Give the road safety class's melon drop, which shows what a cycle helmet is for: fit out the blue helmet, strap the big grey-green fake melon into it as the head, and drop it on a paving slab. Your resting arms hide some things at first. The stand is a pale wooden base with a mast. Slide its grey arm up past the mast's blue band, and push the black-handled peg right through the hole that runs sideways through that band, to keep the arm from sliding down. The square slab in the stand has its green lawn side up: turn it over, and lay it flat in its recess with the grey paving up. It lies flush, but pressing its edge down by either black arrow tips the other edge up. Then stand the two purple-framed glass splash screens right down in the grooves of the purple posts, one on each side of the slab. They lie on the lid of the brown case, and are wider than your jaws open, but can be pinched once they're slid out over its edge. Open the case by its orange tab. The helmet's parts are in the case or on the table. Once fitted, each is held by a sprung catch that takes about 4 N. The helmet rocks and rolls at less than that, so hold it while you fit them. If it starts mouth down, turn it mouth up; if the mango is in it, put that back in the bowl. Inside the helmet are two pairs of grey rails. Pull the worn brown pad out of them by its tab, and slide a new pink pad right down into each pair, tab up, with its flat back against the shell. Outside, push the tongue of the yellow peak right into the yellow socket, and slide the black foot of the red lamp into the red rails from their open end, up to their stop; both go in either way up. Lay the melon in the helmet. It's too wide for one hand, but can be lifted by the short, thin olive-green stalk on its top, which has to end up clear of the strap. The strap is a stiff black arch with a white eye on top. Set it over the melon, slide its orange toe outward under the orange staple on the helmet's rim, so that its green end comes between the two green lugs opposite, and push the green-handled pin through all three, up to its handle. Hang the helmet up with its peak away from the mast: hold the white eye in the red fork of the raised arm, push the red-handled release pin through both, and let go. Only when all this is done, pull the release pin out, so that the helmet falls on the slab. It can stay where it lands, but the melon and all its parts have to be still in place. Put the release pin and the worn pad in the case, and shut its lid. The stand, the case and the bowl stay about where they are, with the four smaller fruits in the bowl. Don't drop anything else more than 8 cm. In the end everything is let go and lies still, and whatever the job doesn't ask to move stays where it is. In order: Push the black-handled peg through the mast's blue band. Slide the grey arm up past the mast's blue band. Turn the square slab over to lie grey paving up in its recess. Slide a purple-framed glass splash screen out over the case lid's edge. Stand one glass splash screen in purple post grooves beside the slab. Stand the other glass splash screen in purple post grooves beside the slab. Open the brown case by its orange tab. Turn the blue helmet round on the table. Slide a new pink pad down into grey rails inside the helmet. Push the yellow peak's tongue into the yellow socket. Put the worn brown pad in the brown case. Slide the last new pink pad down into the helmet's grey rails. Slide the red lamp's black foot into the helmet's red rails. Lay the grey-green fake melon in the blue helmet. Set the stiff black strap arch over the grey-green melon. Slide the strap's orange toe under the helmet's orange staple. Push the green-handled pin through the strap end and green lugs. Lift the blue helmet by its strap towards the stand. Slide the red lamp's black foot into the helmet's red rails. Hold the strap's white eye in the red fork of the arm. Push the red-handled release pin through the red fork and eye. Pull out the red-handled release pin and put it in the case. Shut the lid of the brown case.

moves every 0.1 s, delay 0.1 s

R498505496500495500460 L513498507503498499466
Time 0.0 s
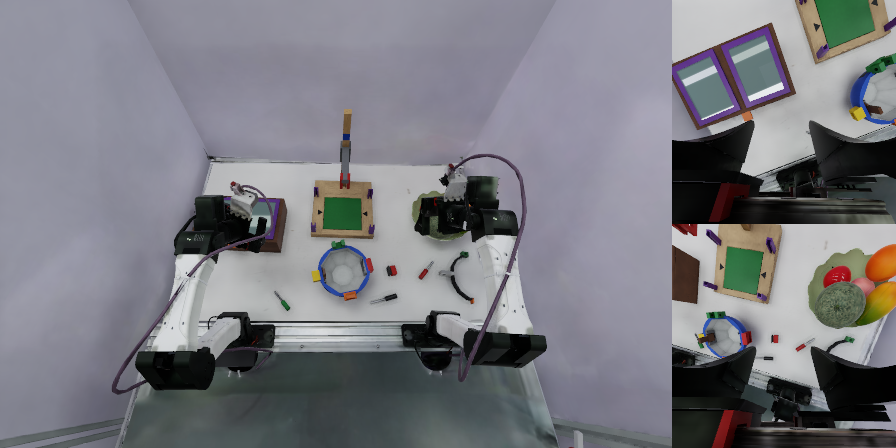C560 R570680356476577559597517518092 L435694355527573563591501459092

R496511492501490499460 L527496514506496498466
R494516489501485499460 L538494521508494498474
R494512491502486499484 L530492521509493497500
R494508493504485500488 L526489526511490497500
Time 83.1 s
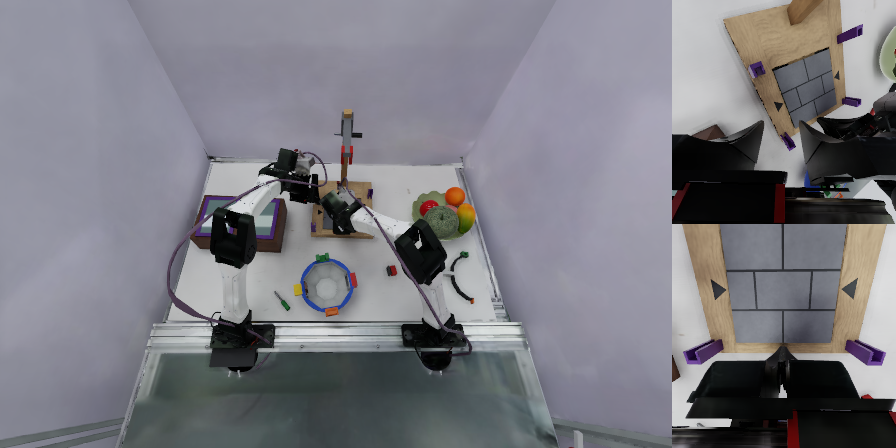C560 R507736383502585552600501494000 L480722405552578536584461462059

R499510502
R499510502
R499509501
R500509501
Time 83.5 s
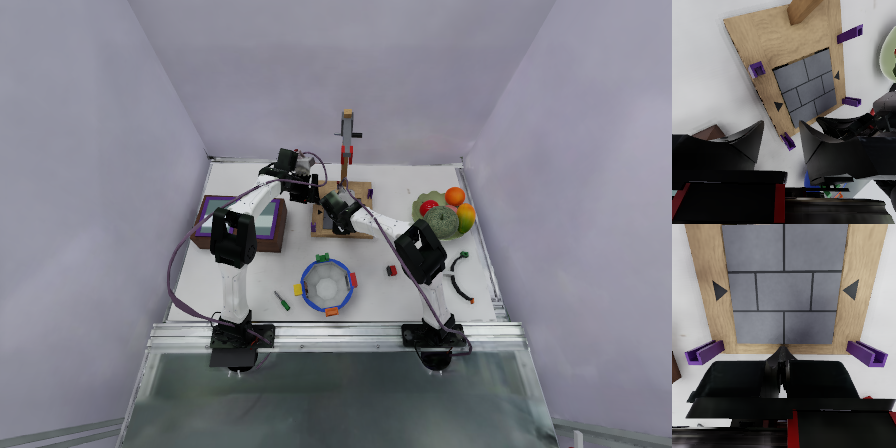C560 R506736384501585553600502494000 L480722405552578536584461462059

R500508500
R501508500
R501505499
R500500500500500500500
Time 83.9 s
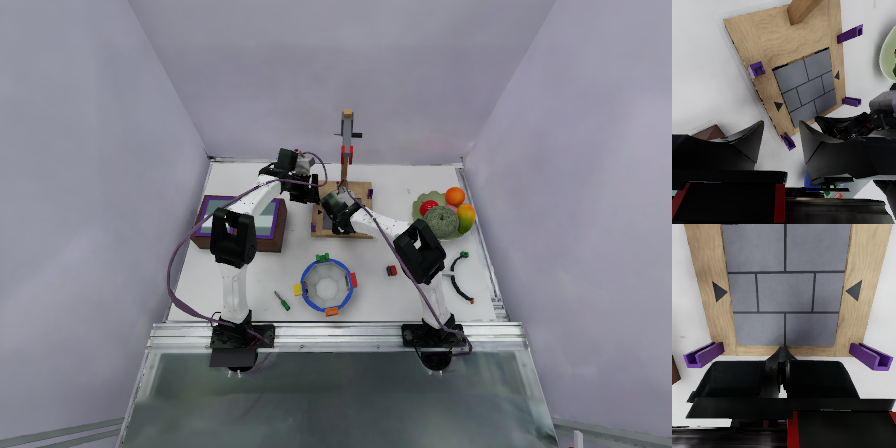C560 R506737384501585553600502494000 L480722405552578536584461462059

hold
R500499500
R500498499
R500498499
R501497498
R501496498
R501495498
R501494497
R501493497
R502492497
R502492497
R503492499
R504491499499500498500
R504491501
R503491502
R503491505
R502491507
R502491510
R503493510
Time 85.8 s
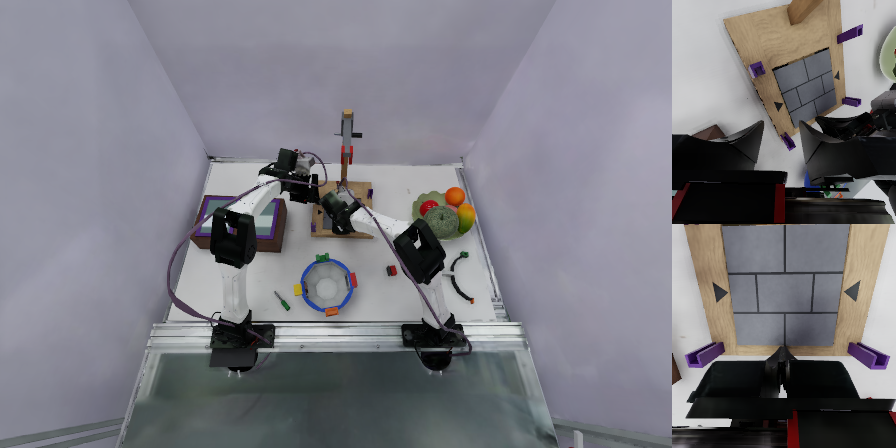C560 R506737384502585552600502494000 L480722405552578536584461462059

R503493510
R502493509
R502482496
R501471483
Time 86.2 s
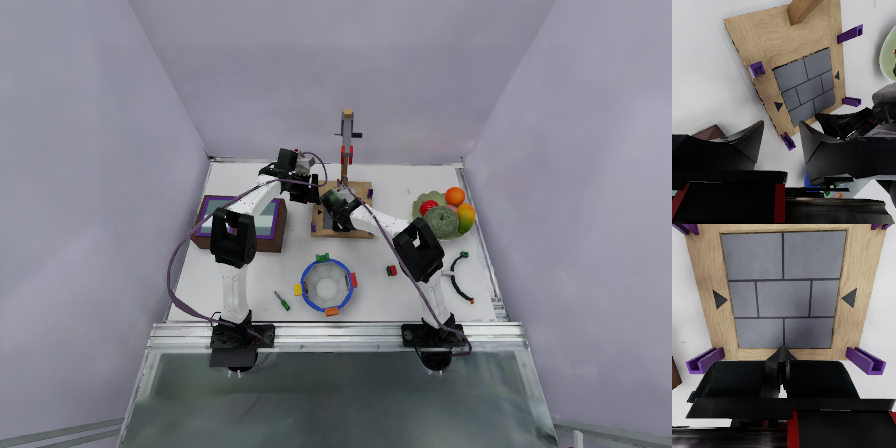C560 R507737387502585552600501494000 L480722405552578536584461462059

R500460471
R500449464
R499454470
R501467480
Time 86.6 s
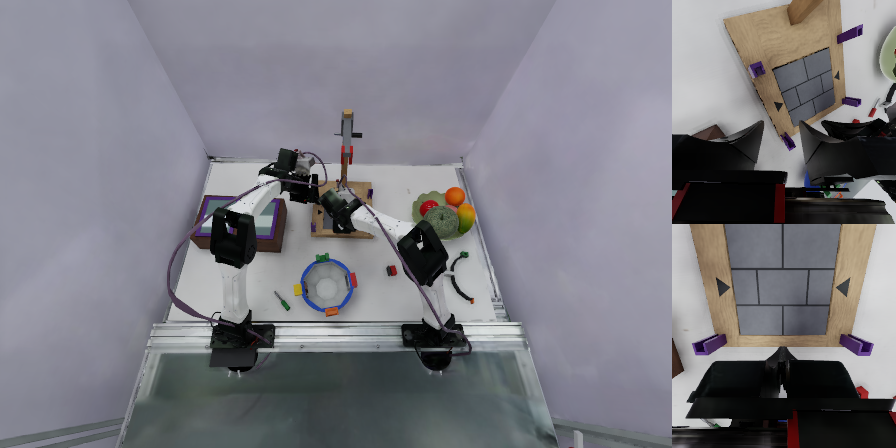C560 R506730381502586552600500496000 L480722405552578536584461462059

R505484490
R507494493499502499500
R507494494
R506493495
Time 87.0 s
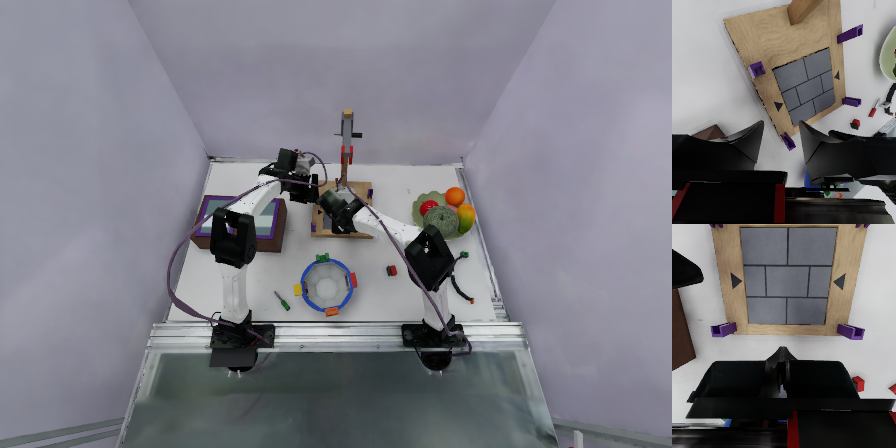C560 R506726378501585552600501496000 L480722405552578536584461462059

R504492496
R502490499
R501490500
R500493501
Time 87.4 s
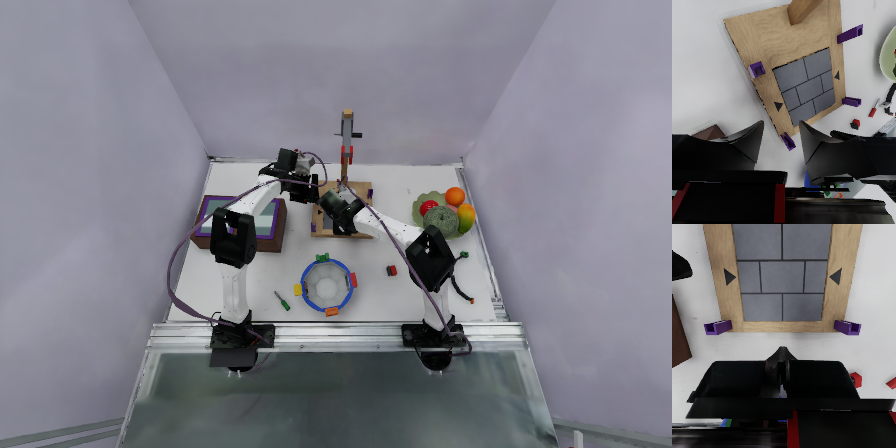C560 R507725377502586552600501495000 L480722405552578536584461462059

R499498501
R499501501
R499502500
R499502501
R499502501
R500502501
hold
hold
R499502500
R499502500
R499502500
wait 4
R503484485496499503500
R507466469492497507500
R513453462491496509500
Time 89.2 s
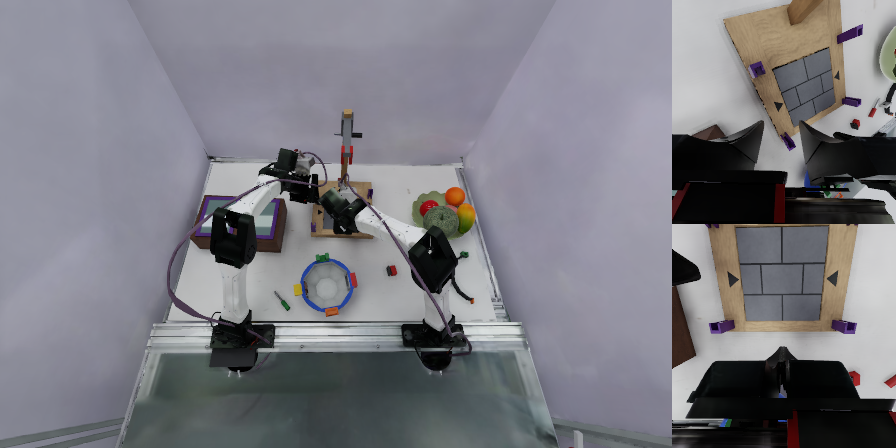C560 R508723376502586551600501495000 L480722405552578536584461462059

R517440460491497512500
R524447477496500510500
R532463493499503507500
R527482502499503503500
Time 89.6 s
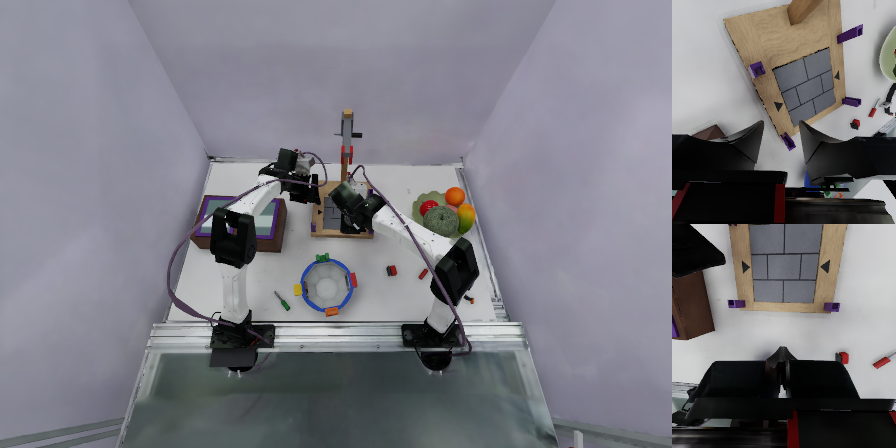C560 R513705369492586550599512496000 L480722405552578536584461462059

R527494512502504501500
R525498518504503499500
R527498526507503499500
R527500535509503499500
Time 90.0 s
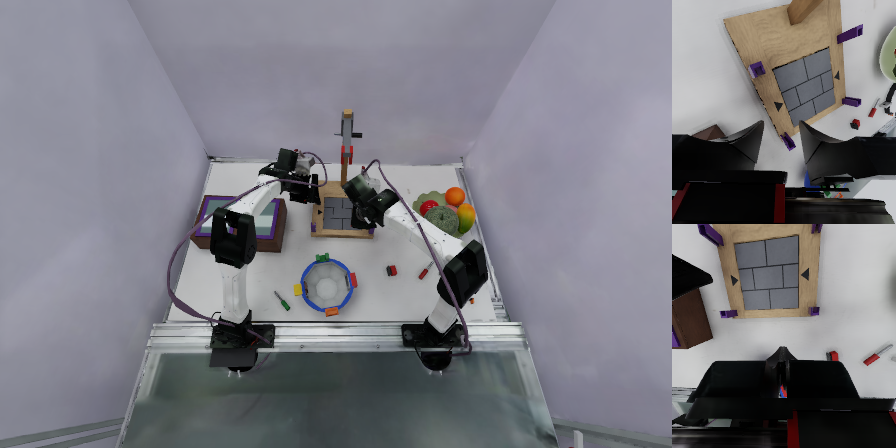C560 R520705372496586550599511490000 L480722405552578536584461462059

R525505540510501498500
R521508537508500497500
R516518535506497497500
R513529534503496496500
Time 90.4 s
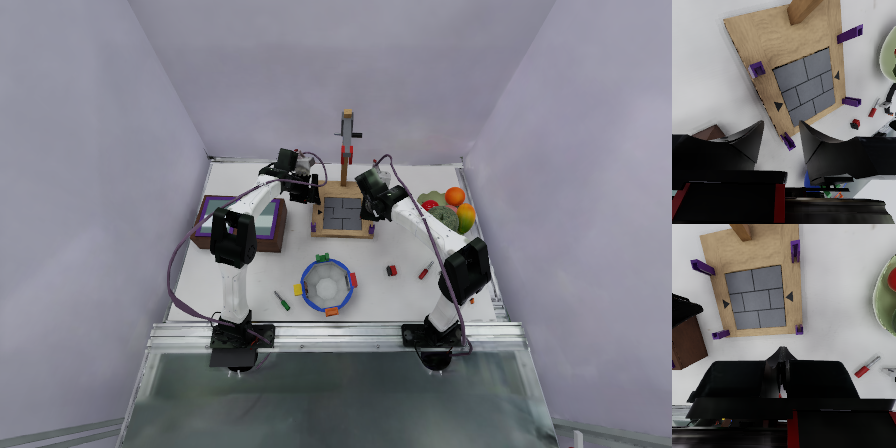C560 R528707382499583556598511486000 L480722405552578536584461462059

R512538533500495495500
R507529524500495496500
R503528524499494497500
R501527524499493498500
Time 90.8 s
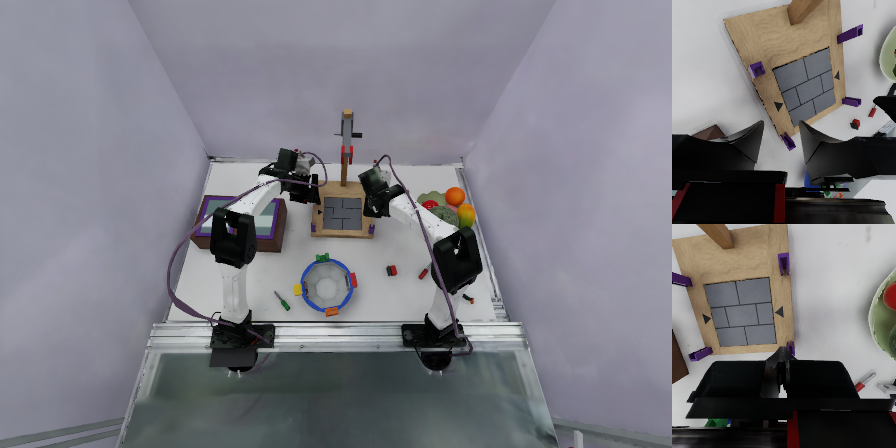C560 R533717390504584555599505487000 L480722405552578536584461462059

R501531528499493498500
R500526525499494499500
R494517525501495501500
R489507525503495502500
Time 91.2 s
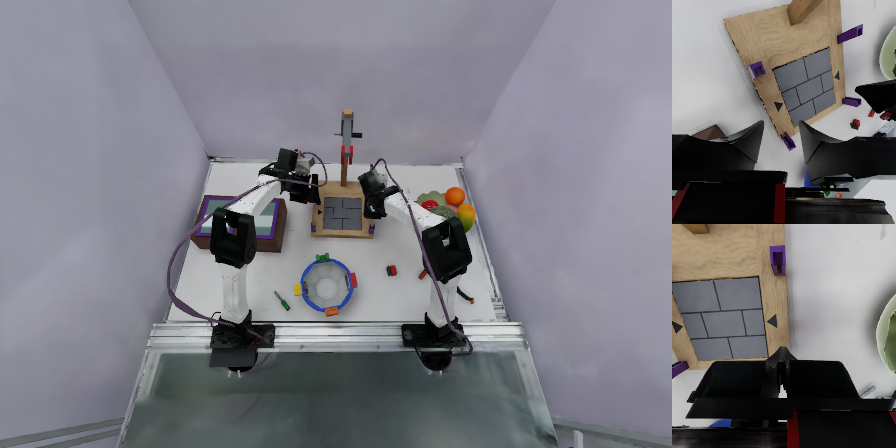C560 R535729395506586550599499489000 L480722405552578536584461462059

R486503526504495503500
R488505523503496502500
R490507518502496502500
R492505515501497502500
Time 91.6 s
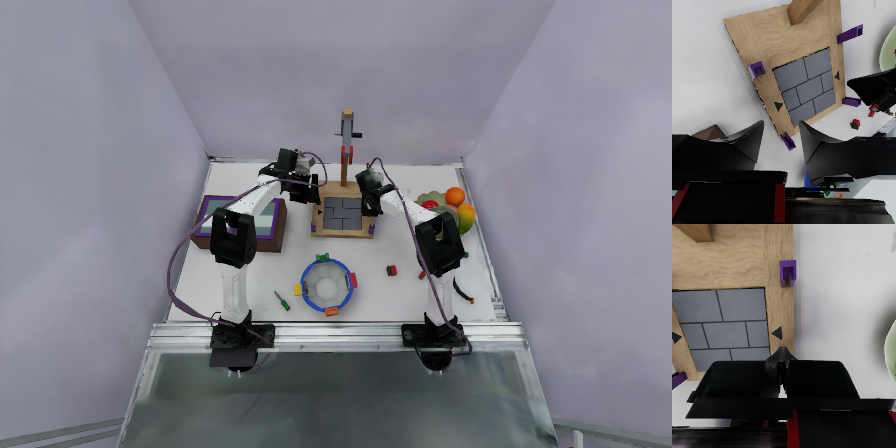C560 R533732400506586551600499491000 L480722405552578536584461462059

R492503514502497502500
R492501514502497503500
R492501514502497502500
R492502514502497502500
